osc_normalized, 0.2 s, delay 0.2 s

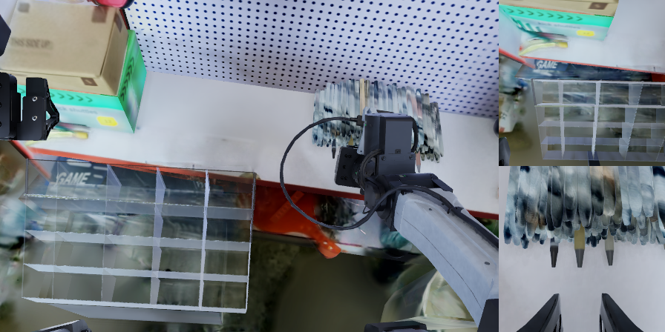R 339 -232 75, 63 -9 -77, -14 -99 0, 27. L 272 274 303, 47 -1 -88, -1 -100 1, 98. Camera -2 1 701, 46 -4 -89, -1 -100 4

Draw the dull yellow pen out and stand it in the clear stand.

[0.000, -0.004, -0.001, 0.000, -0.004, 0.000, 0.47, 0.000, 0.000, 0.000, 0.000, 0.000, 0.000, -1.00]
